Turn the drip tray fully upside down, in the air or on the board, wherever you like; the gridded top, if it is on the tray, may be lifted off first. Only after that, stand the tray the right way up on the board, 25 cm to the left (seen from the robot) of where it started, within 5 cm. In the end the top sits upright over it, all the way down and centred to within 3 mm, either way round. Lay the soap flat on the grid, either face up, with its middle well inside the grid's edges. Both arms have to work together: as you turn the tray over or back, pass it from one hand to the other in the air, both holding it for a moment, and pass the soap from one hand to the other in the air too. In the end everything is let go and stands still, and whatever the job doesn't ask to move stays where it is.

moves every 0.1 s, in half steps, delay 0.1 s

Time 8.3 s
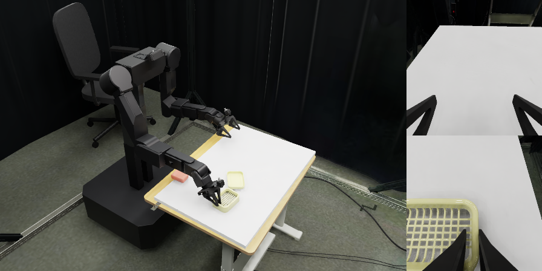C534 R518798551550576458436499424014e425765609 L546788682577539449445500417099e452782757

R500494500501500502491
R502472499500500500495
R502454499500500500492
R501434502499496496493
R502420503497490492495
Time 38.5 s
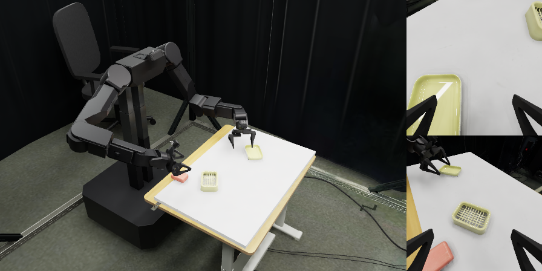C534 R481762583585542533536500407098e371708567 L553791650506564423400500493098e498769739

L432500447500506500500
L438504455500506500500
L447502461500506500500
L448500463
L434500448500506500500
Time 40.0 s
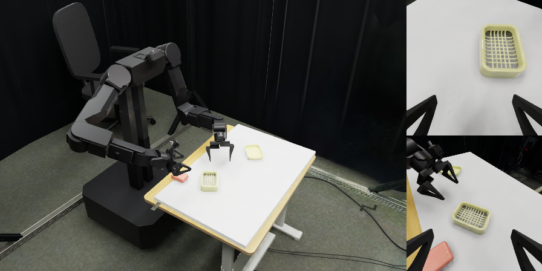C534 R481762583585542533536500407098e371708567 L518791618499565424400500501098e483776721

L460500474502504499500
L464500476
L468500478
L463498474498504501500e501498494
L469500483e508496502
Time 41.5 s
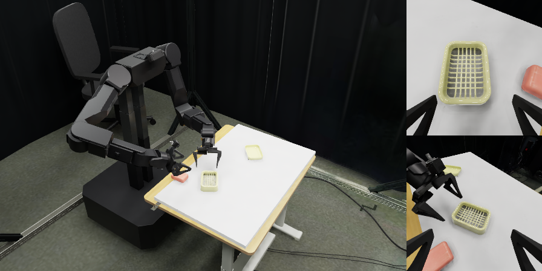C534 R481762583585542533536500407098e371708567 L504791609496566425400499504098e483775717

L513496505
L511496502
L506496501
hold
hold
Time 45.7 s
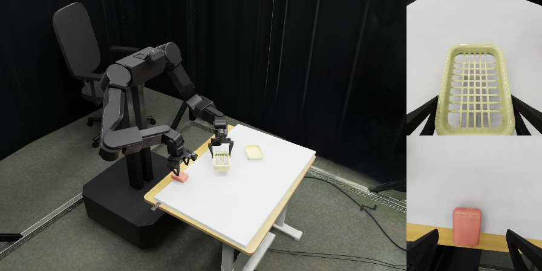C534 R473786598516599495451503413085e402723569 L524790629502565424400501499086e499768738

R516508523500502507500 L527510561503494501490
R516504516501500504500 L516508552501496502490
R512502511499502503500 L514500553
R512502514501502502500 L526504574501494502490
R512502518 L527510561503492501490
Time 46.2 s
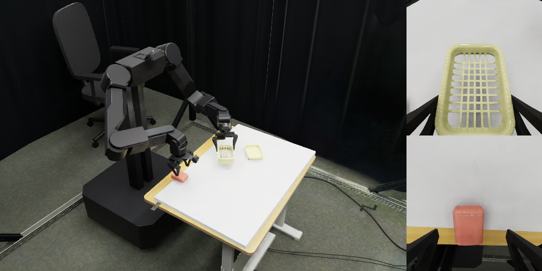C534 R473788599508600495446500416085e408723570 L531789642504565424400500496086e500767750

R512502514 L516508552
R512500514 L509504545
R510500515e520494501 L518506555501496502490
R510500515e520492501 L522510553503494501490
R511496512 L509506535
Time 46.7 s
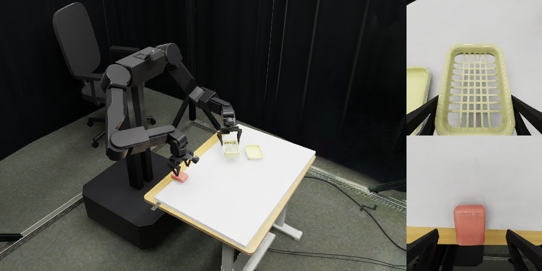C534 R474789600507600495446500416085e409723570 L538789656507566425400501492086e501764760

R510498510 L501506526
R504500509 L502506525499498503490
R502500506 L502508525
L500508522
L502508521
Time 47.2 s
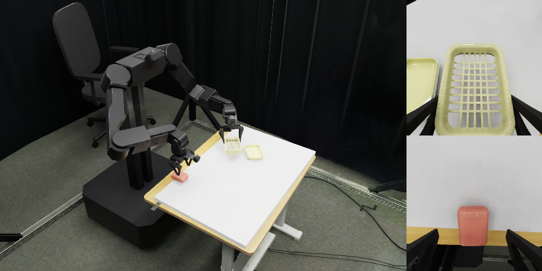C534 R475789601508600495446500416085e410722570 L540789660507566425400501492086e501762764

L503508522
L503510522501496502490
L500512517
L493512512
L494508509
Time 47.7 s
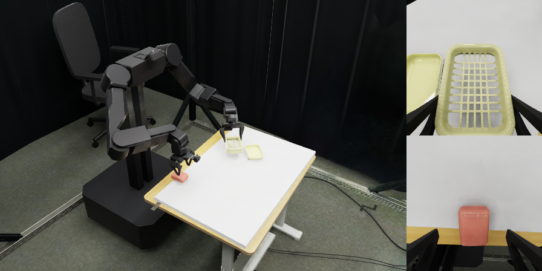C534 R475789601508600495446500416085e410722570 L541789662507566425400501491086e501762766

L496506508
L496508508
L496508508
L495506506
L498502504
hold
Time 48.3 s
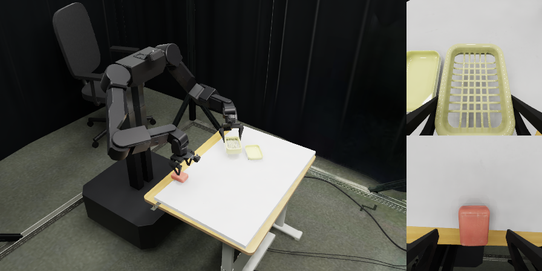C534 R475789601508600495446500416085e410722570 L540790663507566425400500491086e500762767

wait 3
R497510499 L512500499498500497490
R496518501 L523498501496500493490
R491538501499498503493 L549496505492498484490
R486556505501498504493 L575492507489496476490
R484566501502502506494 L587488506489496476490
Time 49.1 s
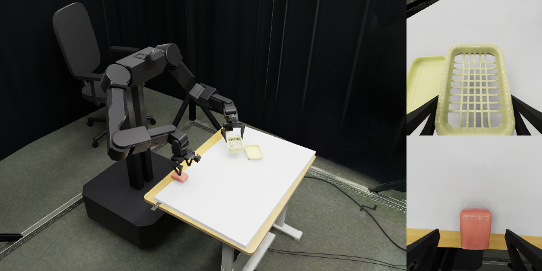C534 R476792602510599495448501414079e410724571 L546789664514559420401510490086e501761767

R486562497502502506500 L593480502486496473490
R491540494 L568482500493496483490
R493534493 L550496502495498489490
R495536496 L549498498491500487490
R491536497 L544514501498498489490
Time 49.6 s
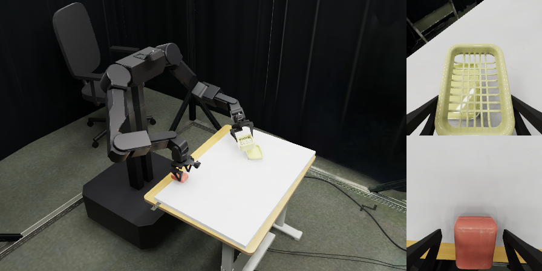C534 R475800602508600495449500414077e410728573 L560787664524548415404525487086e504759767

R489530498 L528522498
R494518495498504501493 L509528496
R493512497499504503493 L507530493
R493510500501502502486 L507522488
R495508496501502502486 L503518483
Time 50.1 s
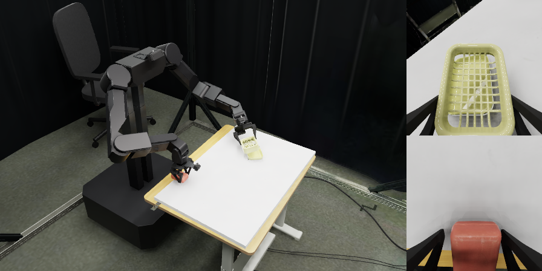C534 R475803602508600495448500414068e410730573 L563793666526548416405528487086e505758766

R492508496501502502486 L506504474
R494506495500502500486 L510494464
R494506495498502501486 L514488457
R492506496499502503493 L513488452
R494496495501502502493 L519494463
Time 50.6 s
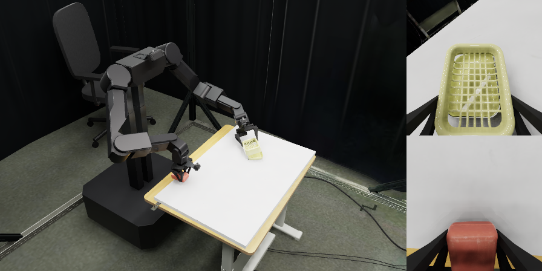C534 R475803602508600495448500414055e410730573 L567794664527549417405529487086e508757763

R494484495500502500493 L524498472498502504490
R497464492501502497490 L525502476502500511490
R501446494502498492490 L523504473506500515490
R510438486503496479490 L516506467508502519490
R504444478507496471490 L515510465510500522490
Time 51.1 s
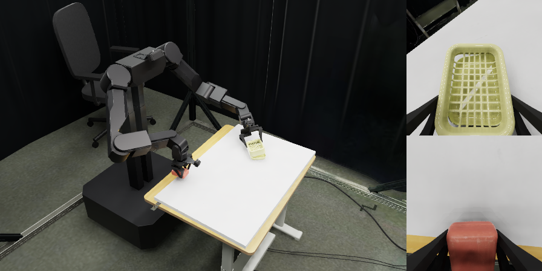C534 R476797605511599498451504413055e408729573 L572795662523553418403523487086e512754758

R496458476510494469490e407502491 L513514469512500525490
R489472483512492468490 L508520473514500527490
R488478486514494467490 L506524477514500524490
R492470481514494467490 L501530480512500521490
R493468476511494466490 L499518477505502514490
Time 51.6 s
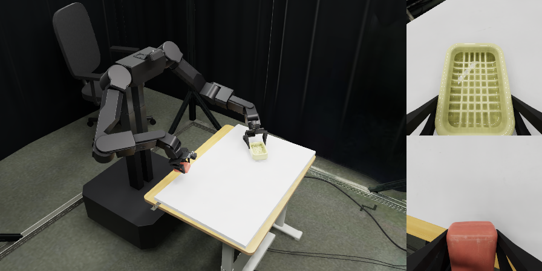C534 R479787603541591511464527411055e391728571 L575798660513565425401505488086e518750749

R491472477511494466490 L498508475500502507490
R490476475512496468490 L494508477
R491478472511496471490 L491508480
R492480467509496470490 L488506479
R492480464509496470490 L488506479
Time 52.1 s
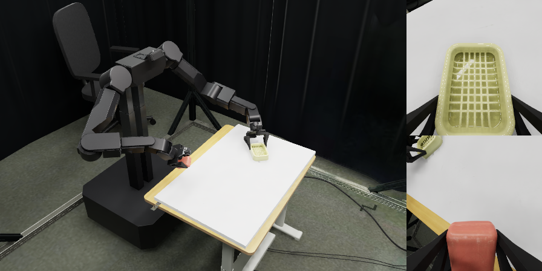C534 R481777604567569528487548413055e376726571 L576799660510565425401501487086e520749746

R491484465510496472490 L488506479
R491484462510498469490 L488506479
R492484464510498469490 L488504482
R492488464510496472490 L491504487
R495486465510496472490e486518512 L497504495
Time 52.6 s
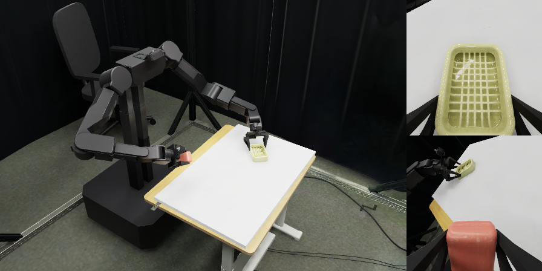C534 R482769602581540542513558420055e370726573 L575799657509566425401501488086e520749745

R500484464511498471490e492526513
R502484467512498468490 L497504499
R506484481512494468490
R505488479512494468490
R505488475512494468490
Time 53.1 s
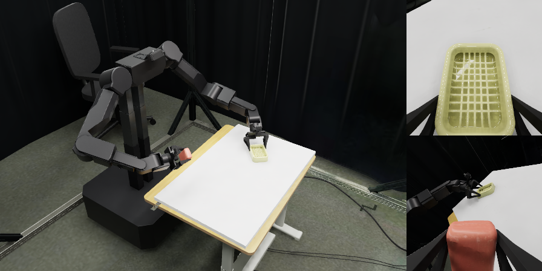C534 R482760599585508552539559429055e371732575 L575800657509566425401501489086e520748744

R506490474511496471490
R508486476510496469490
R509478477511494466490
R515476475512496468490
R515484475506500481490
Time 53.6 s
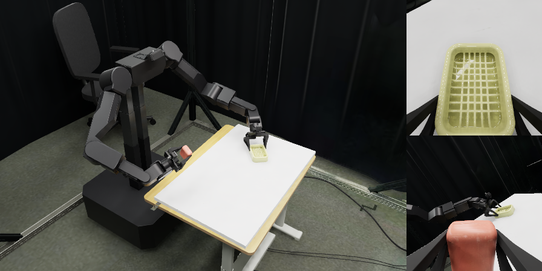C534 R482754597575472560564550442055e379741579 L575800657509566425401501489086e520749744

R510490479504500485490
R502484482504498481490
R512484482504498481490
R510486486504498485490
R509486484503500486490
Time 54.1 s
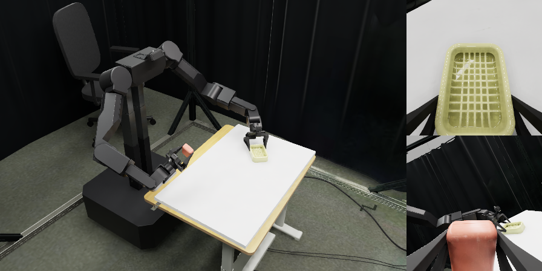C534 R483751596568459561573543447055e387746581 L575800657509566425401501489086e520749744

R504486485503500483490
R508488487505500487490
R509492489503502493490
R503496491501502497490
R500496490
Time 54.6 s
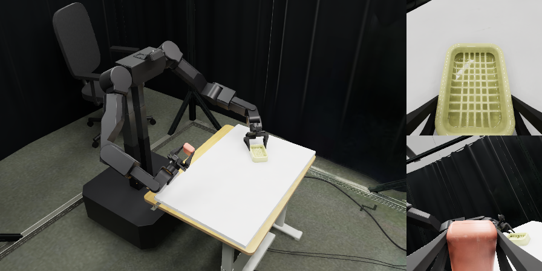C534 R484748595563451560578538450055e392749583 L575800657509566425401501489086e520749744

R502498492
R503496493
R503496493
R502496496
hold
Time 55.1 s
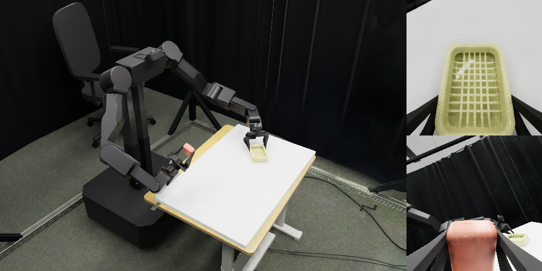C534 R484748594563451560578537449055e392749583 L575800657509566425401501489086e520749744

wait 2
L500500500
L498498501
L500494500500500500514
L500492500500500500514
R502500503 L501482502500500500511
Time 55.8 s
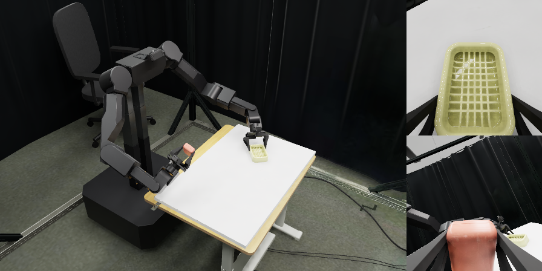C534 R484748594563450560577537449055e393749583 L575800656509567426401500489098e520749744

R506500508500498500490 L504472507
R522500533498496501490 L505452511493500497500
R537500557498494501490 L508438519493498497500
R522494550501492497490 L511452519494498495500
R522494553502492496490 L509454523491500497500
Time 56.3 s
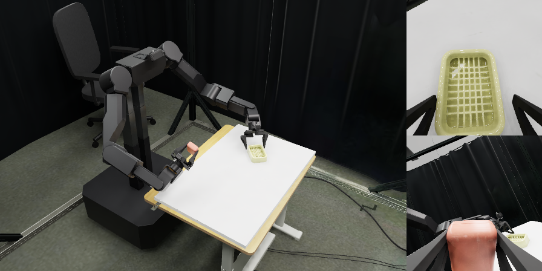C534 R489748599563451561578538450055e395751584 L571795655505567426400498491099e519750745

R529504553498494501490 L505454535490500500500
R536502570500492500490 L504450541488498501500
R523498559501492497490 L508462536492498498500
R520498554501492497490 L497464531488500501500
R529502553 L483456531482504505500
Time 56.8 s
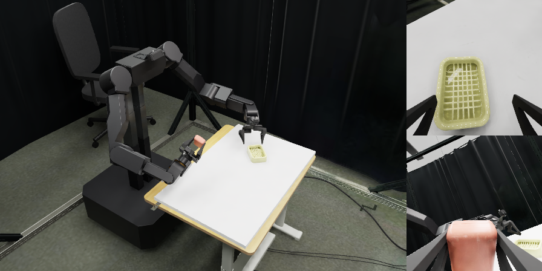C534 R497748611559451564581537453055e402756589 L567787656500560420401492494099e516752750

R537502569501492502490 L478458539479504505500
R521496556503492498490e525510515 L494470538487500502500
R520500551500494500490 L492468534487500502493
R531502556498494501490 L481454532479502505493
R538496573499490498490 L475456538479504505490
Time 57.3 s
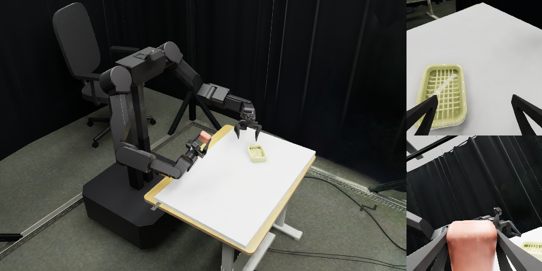C534 R505748622558451565581538455055e408759594 L558781659491546412402483501092e512755755

R529496560501490497490 L489472537488502503494
R528500551500492500490 L491468533487502502500
R532506551 L480454531479504505500
R540506567498494501490 L473458538480504506500
R526500552502492499490 L486474536489500502500
